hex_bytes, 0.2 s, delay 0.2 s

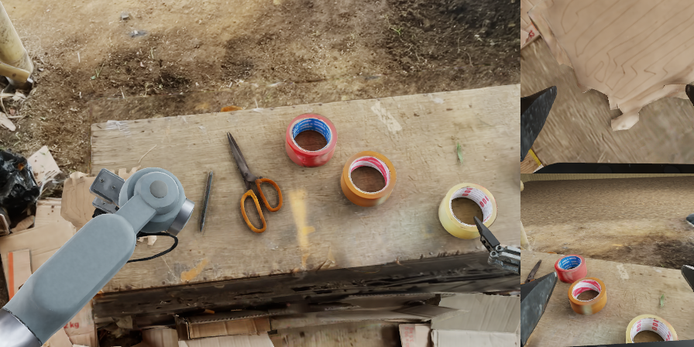R 369 917 360, -39 28 88, 92 1 40, 101. L -245 1159 408, -30 94 18, 44 -3 90, 101. Camera 1192, 0 91 41, 100 0 0

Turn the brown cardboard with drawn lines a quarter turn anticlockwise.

8008008008008008000008AF78387974E7CF914000
